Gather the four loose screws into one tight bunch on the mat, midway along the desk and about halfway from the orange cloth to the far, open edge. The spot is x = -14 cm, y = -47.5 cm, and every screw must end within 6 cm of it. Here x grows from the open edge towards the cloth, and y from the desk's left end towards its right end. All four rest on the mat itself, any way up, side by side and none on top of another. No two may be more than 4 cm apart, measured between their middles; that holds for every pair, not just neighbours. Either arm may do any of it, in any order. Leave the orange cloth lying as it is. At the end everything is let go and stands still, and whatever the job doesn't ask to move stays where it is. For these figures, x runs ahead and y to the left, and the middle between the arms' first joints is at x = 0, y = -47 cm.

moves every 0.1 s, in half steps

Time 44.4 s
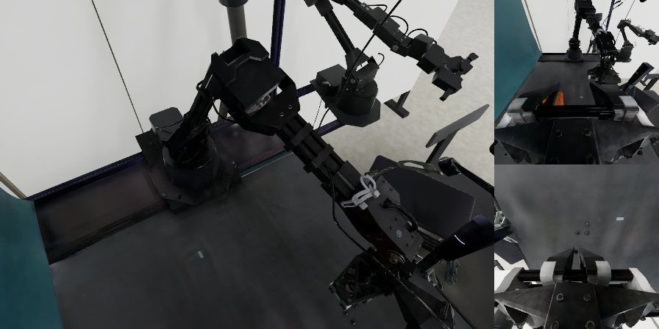C553 R551663294497600499412497452007 L544605233452522585587496550066

R533542424
R520544456
R513534480
R509524489496498495494
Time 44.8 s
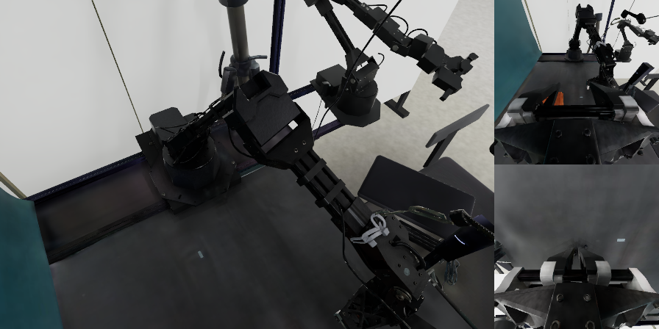C553 R553672287497600500412497452007 L544605233452522585587496550066

R510510492496498495494
R507504493496498495494
R503500495
R504500498
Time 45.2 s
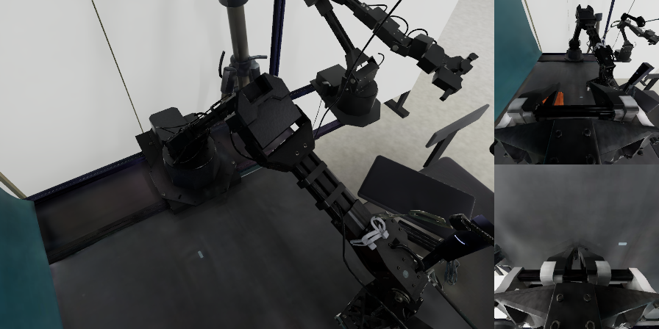C553 R554673286498600498412497452007 L544605233452522585587496550066

hold
hold
hold
R500500500501498498514
R500500500501498498507
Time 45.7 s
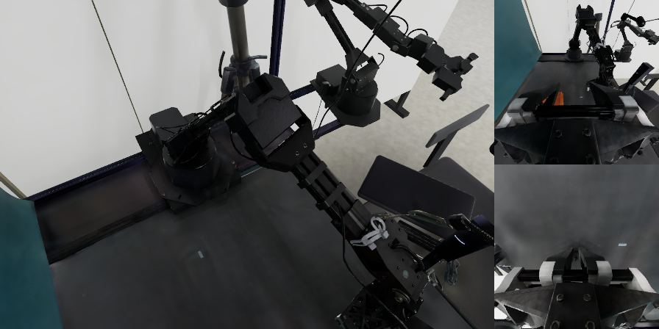C553 R554673286498600498413498452012 L544605233452522585587496550066

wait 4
R500492500
R501488503
R500472504
R499456506
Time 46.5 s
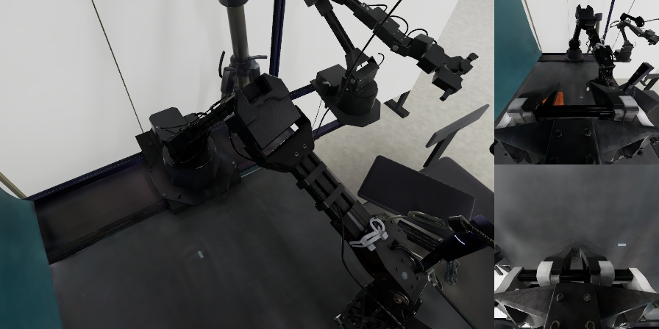C553 R553673286498600499413498451014 L544605233452522585587496550066

R486430522498500499507
R477406538498500496507
R461400556496500495514
R453410570496500495511
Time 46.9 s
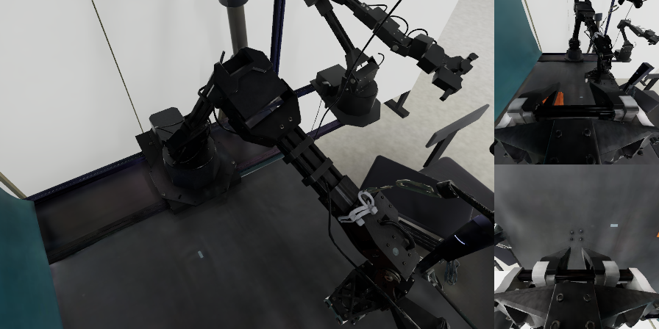C553 R548664292497600500413497452024 L544605233452522585587496550066

R462432561496500495506
R475448548
R490466527
R499476513
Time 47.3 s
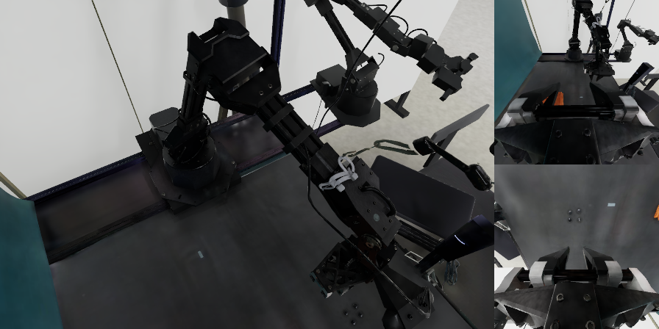C553 R541657300497600499413497451029 L544605233452522585587496550066

R504482505
R505482503
R507482504
R508480502
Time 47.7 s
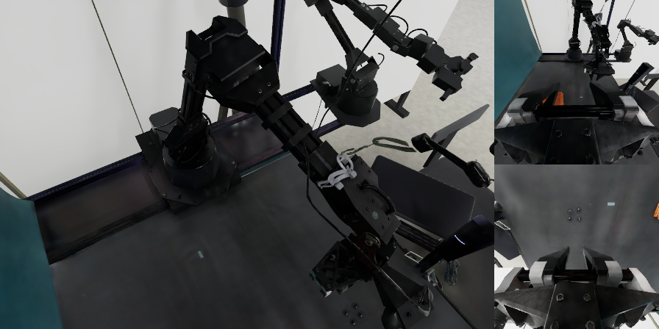C553 R541656301498600499413498452029 L544605233452522585587496550066

R506486501
R503492502
R503496502
R503496499
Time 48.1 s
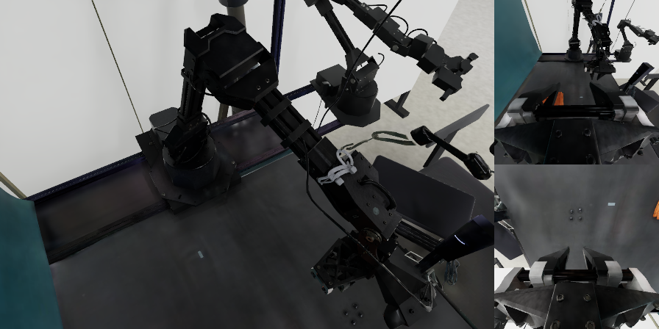C553 R542655301499600498413498452029 L544605233452522585587496550066

hold
hold
hold
hold
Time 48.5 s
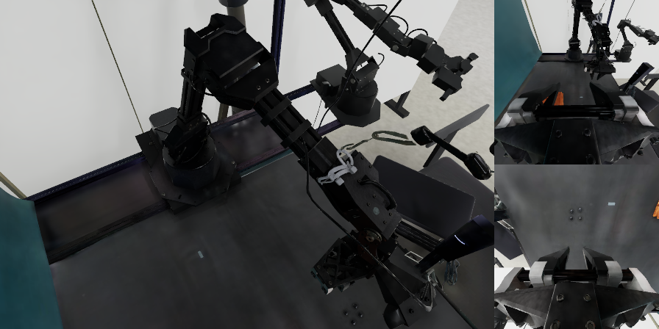C553 R542655301499600499413498452029 L544605233452522585587496550066

hold
hold
hold
hold
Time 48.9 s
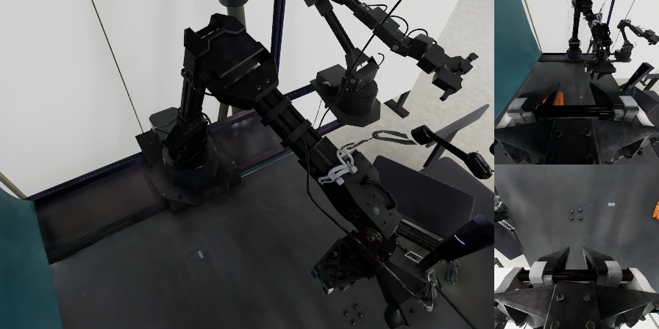C553 R542655301499600498413498452029 L544605233452522585587496550066

hold
hold
hold
hold
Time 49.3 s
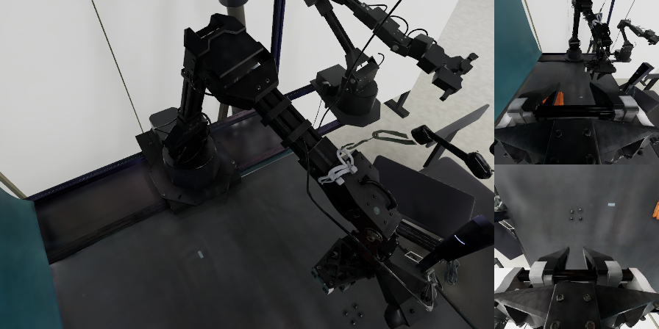C553 R542655301499600498413498452029 L544605233452522585587496550066

done
